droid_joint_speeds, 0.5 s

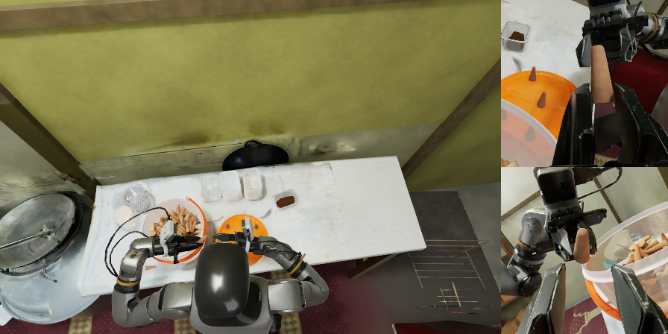R joints -14 -35 32 -30 71 20 32, 175 57 228, 6 98 18, 84 5 -54, 31. L joints 7 57 37 -37 -66 58 -68, 170 111 235, 17 -96 -22, -91 -24 33, 14. Camera -88 -49 1114, 52 -1 -86, -1 -100 0

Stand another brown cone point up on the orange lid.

[0.00, -0.02, 0.02, -0.01, 0.00, -0.02, -0.02, 0.62, 0.00, 0.00, 0.00, 0.00, 0.00, 0.00, 0.00, 0.86]
